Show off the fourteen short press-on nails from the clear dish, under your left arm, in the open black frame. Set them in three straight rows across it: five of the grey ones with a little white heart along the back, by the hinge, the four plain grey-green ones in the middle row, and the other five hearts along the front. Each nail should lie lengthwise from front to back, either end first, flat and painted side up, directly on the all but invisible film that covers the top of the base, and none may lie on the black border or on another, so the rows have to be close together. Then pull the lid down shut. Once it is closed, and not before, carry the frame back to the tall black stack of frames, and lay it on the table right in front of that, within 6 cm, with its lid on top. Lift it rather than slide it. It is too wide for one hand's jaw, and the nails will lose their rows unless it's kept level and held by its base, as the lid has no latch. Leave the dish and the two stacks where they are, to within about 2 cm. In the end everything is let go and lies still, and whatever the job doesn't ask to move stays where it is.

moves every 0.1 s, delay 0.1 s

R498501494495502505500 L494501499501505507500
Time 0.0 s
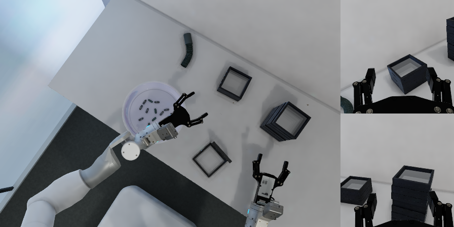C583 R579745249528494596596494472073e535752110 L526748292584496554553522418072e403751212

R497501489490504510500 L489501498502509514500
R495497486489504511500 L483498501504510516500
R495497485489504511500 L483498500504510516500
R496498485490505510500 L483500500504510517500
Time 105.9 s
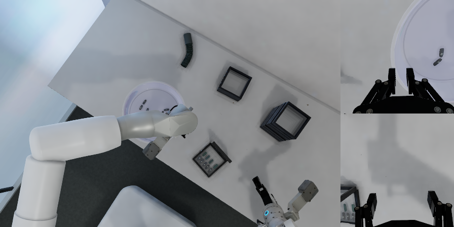C583 R576765225509592537563523426073e583710121 L505773276499600501427499568016e434679255

L476509526500497500500
L486506515
L490509510
L492512510499499500500
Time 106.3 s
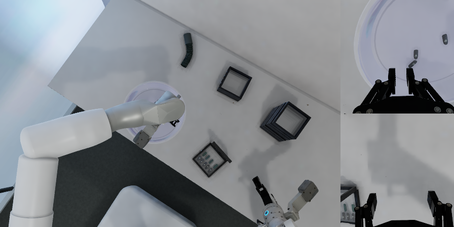C583 R576765225509592537563523426073e583710121 L497775284499600501425499566016e430681256

L490513510
L493510508500498500500
L494509507
L497505504
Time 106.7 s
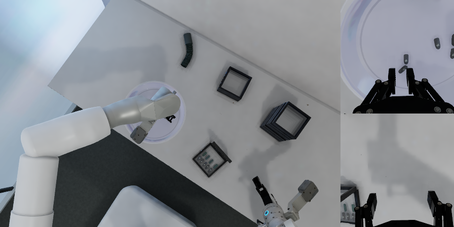C583 R576765225509592537563523426073e583710121 L494780288499600501424499565016e429684257

L498505502e503495499
L499506501500499499500e504495499
L498506503501499500500
L499506501500499500500
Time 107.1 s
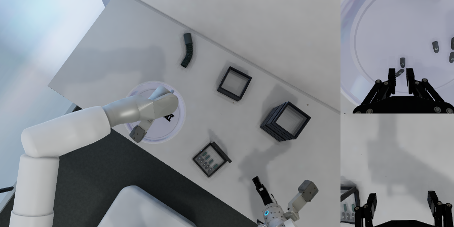C583 R576765225509592537563523426073e583710121 L493782289500600501423500564016e429683257

L499508501
L500506501
L501503500
L501500499
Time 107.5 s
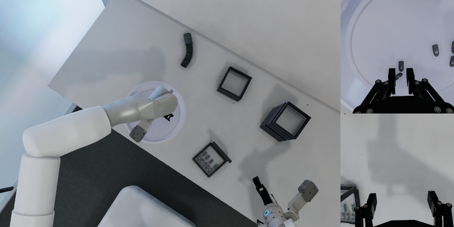C583 R576765225509592537563523426073e583710121 L493785289500600501422500563016e429685257

hold
hold
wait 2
L500505501500499500500
L499510502
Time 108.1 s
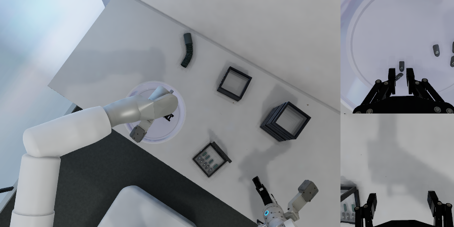C583 R576765225509592537563523426073e583710121 L493785289500600501422500563016e430685257

L499511500
L499509499
L499507499
L498507500
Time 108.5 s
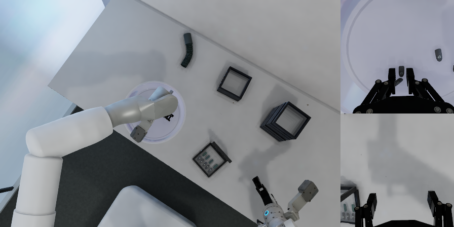C583 R576765225509592537563523426073e583710121 L493788289500600501422500563016e431686256

L499506500500499501491e504498499
L498506498500499501491e504498499
L497505497
L496504498
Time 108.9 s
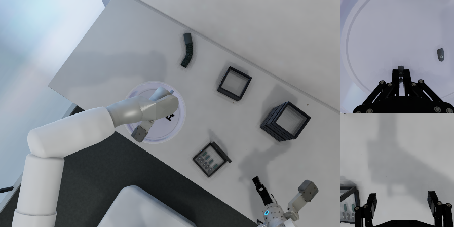C583 R576765225509592537563523426073e583710121 L493789290500600501421499562006e432686256

L496504498
L496504498
L496498498
L497492498
L502478496501502499500
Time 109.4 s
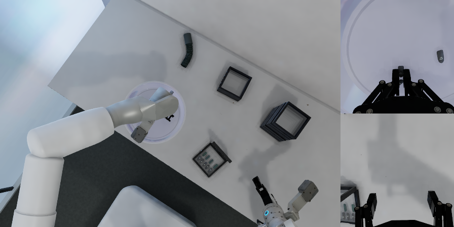C583 R576765225509592537563523426073e583710121 L493788289500600501422499562006e431685256

L506468495502504498500
L519465485502505498500
L530465475503505498500
L533476472503505497500
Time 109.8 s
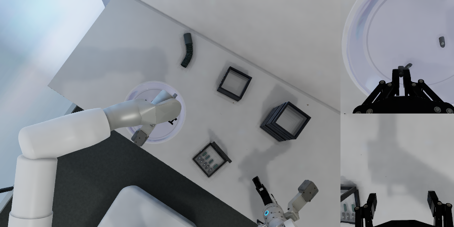C583 R576765225509592537563523426073e583710121 L498777284501600503424499566006e430678256

L530487475502505498500
L527493476501504499500
L519494484
L518498484501502499500
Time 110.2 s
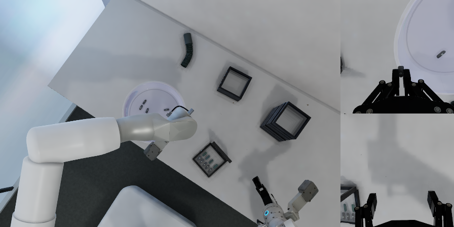C583 R576765225509592537563523426073e583710121 L509771275504600505428499570006e436674254

L524500481502503499500
L529502474501504498500
L519502482
L518505484501503499500
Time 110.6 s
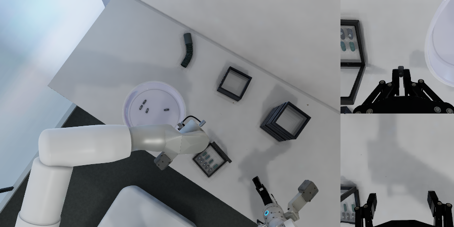C583 R576765225509592537563523426073e583710121 L518771267507600507430500572006e442674253

L524508481502503499500
L527510477501503499500
L518507485
L514510490
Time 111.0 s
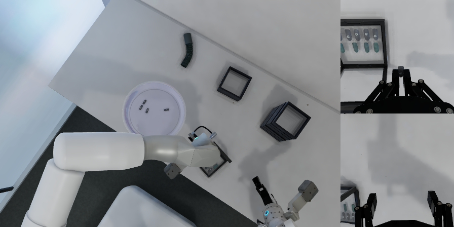C583 R576765225509592537563523426073e583710121 L527774260508599509433499574006e449677250

L514512493
L514513491
L512510493e508516497
L509508494e505515499
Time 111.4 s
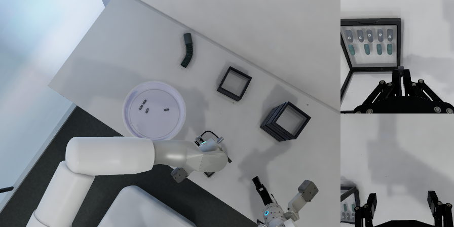C583 R576765225509592537563523426073e583710121 L532778258508599509433499574006e454680248

L505506495
L503505498
L503506500
L503507500
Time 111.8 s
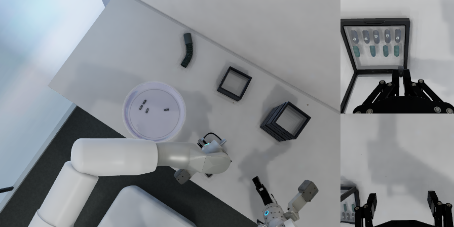C583 R576765225509592537563523426073e583710121 L534780257508599509433499574006e456684248

L503508499
L502508500e500513500
L501506499e498512501
L500503499
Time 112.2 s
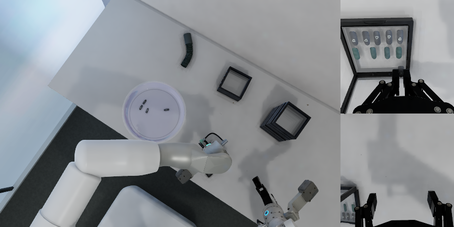C583 R576765225509592537563523426073e583710121 L536783256508599509434499575006e457687247

hold
L499500502
hold
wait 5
L501503501
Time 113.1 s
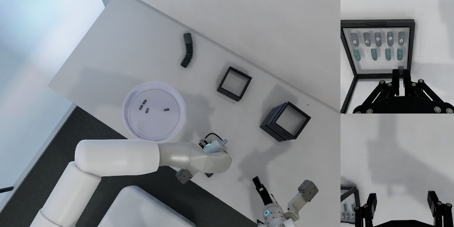C583 R576765225509592537563523426073e583710121 L536783256508599509433499574006e457688247

L501506502
L502506499
L501505498
L501502498500501500506
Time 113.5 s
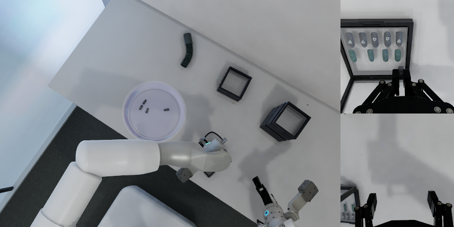C583 R576765225509592537563523426073e583710121 L536785258508599509433499574006e457689247

L501501498500501500506e498505501
L501500497e498504501
L500501498
hold
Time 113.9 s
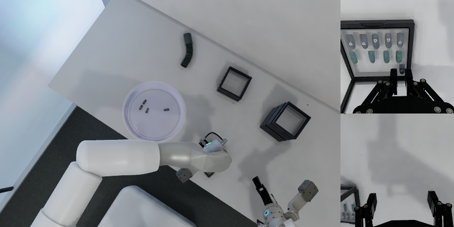C583 R576765225509592537563523426073e583710121 L536785257508599509433499575011e457691247

hold
L497495497
L494491495
L491487495500492500505
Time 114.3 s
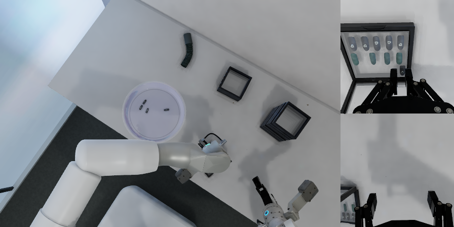C583 R576765225509592537563523426073e583710121 L535785256508599509434499575011e456690248

L489486496500483500505
L487486498499481500500
L486487500499482500500
L486488503499482501500
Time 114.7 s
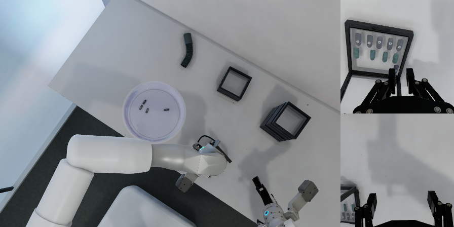C583 R576765225509592537563523426073e583710121 L530780255506599510418499557016e451687250

L485489503499481501500
L485490505500481500500e491482503
L484491506499482500500e492478502
L483491511500482501500
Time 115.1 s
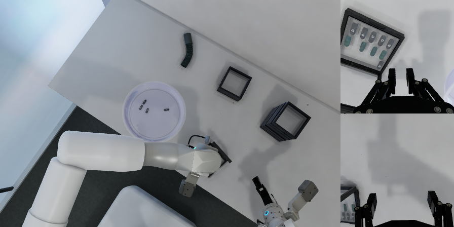C583 R576765225509592537563523426073e583710121 L524776255502600508405500532016e447683252

L483493511500481500500
L484495509500481500500
L485495509499481500500e493485501
L485496510499482500500e494483500
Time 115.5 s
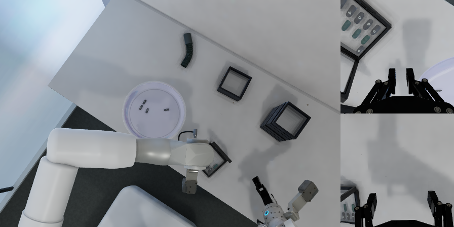C583 R576765225509592537563523426073e583710121 L517773259500600508400499503016e443679253

L484495515501482501500
L485497513499481500500
L485497512499481500500
L487497512499481500500e493491500
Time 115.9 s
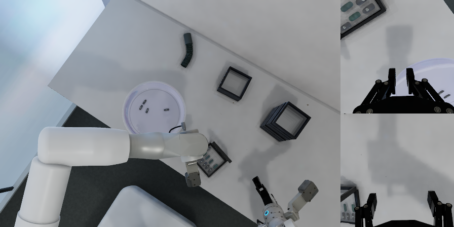C583 R576765225509592537563523426073e583710121 L511772264497600507403499476016e440675254

L488498512499481500500e495489499
L488498518501481500500
L488499516500481499500
L488500516499481499500
